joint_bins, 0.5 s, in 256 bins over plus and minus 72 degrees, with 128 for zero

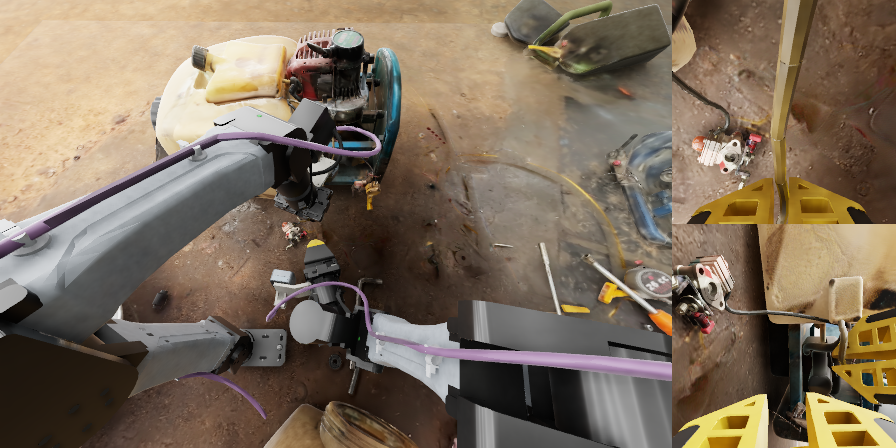R joints 78 93 17 52 58 -64, 200 49 93, 93 29 -22, 23 -1 97, 15. L joints -28 91 72 -62 2 -4, 273 55 126, 13 -11 -99, -42 -91 5, 3. Camera 57 2 557, 39 0 -92, 1 -100 0

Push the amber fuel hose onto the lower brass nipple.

128 141 134 149 129 107 37 128 128 128 128 128 128 0
